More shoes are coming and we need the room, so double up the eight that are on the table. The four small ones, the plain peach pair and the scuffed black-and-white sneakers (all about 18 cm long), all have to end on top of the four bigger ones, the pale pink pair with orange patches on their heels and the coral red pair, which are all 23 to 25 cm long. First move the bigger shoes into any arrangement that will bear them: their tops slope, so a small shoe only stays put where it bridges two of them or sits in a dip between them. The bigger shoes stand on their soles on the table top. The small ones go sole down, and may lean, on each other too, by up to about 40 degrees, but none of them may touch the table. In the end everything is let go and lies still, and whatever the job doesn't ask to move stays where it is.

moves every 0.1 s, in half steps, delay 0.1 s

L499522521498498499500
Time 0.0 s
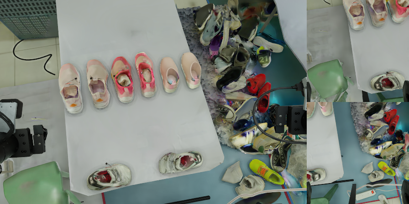C569 R592662303496588547600501507098 L415659289496587549600501506098

L497544542494496498500
L496560556493492497500
L498546540493494497500
L498542540494492498500
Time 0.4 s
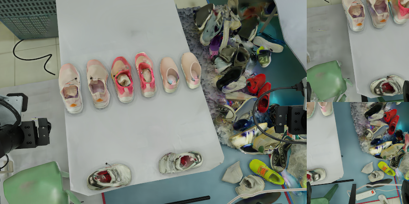C569 R592662303496588547600501507098 L415668296497589546600499508098

L497542548496492499500
L497558559494490498500
L498548540493492497500
L498546540493492497500
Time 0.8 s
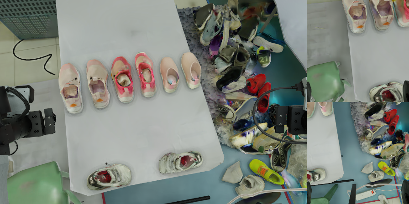C569 R592662303496588547600501507098 L414676304496590543599499512098

L497544548496492499500
L497558559494492498500
L500548540492494499500
L500546540494492500500
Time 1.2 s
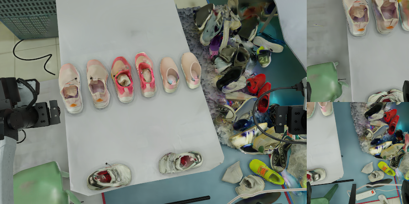C569 R592662303496588547600501507098 L413684312496592539599498515098

L499546549496492500500
L497558559494490498500
L497544544494492498500
L497536548498492499500
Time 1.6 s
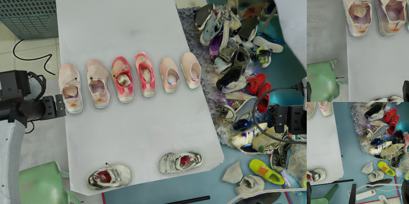C569 R592662303496588547600501507098 L413694318496594534598498519098

L497530559502492501500
L497540571500492500500
L496524556502494501500
L495522558504494501500
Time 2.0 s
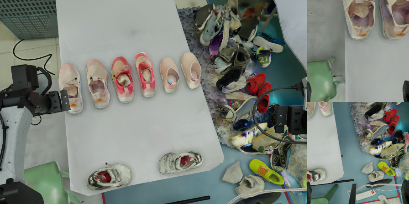C569 R592662303496588547600501507098 L412704325496596529597498522098

L496520569506492502500
L496534580503492503500
L497528559501494503500
L497528559501492503500
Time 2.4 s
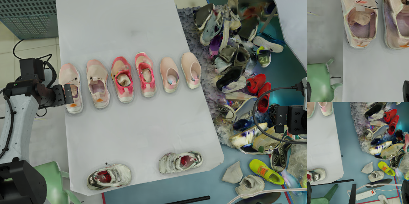C569 R592662303496588547600501507098 L412712333495596526597498525098

L496526569504492501500
L495534575502492501500
L498530557500492500500
L499524549502494501500
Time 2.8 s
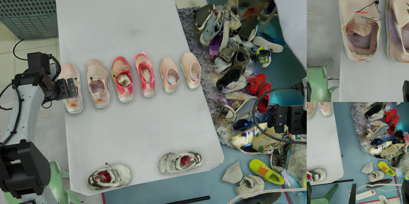C569 R592662303496588547600501507098 L411719341494597524596499529098

L498514544504494501500
L500512545503494503500
L501514539
L501512532499496502500
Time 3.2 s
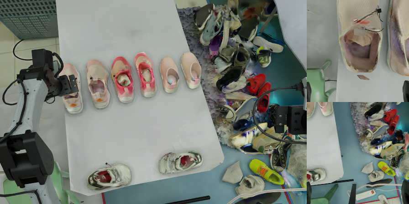C569 R592662303496588547600501507098 L410723346493597524595499532098

L500506528
L500504530
L500502528
L501504526
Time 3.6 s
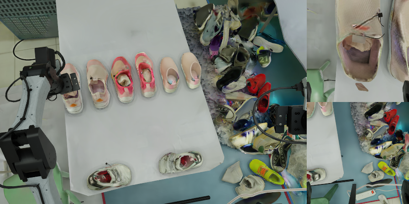C569 R592662303496588547600501507098 L410725349493597522595499533098

L502506524502498501500
L503502520
L504498518
L503494516
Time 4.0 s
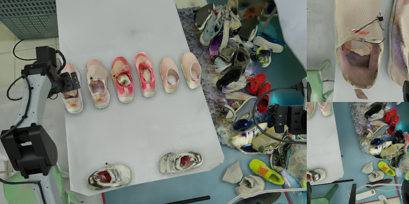C569 R592662303496588547600501507098 L410727350493597521594499533098

L503492516
L503494514
L504494512
L504496512
L504496512
L504496512
L504496512
L504496512
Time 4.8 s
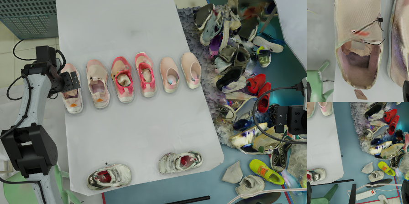C569 R592662303496588547600501507098 L410727350493597522594499534098

L502496511
L502496507
L500496506
L500498504
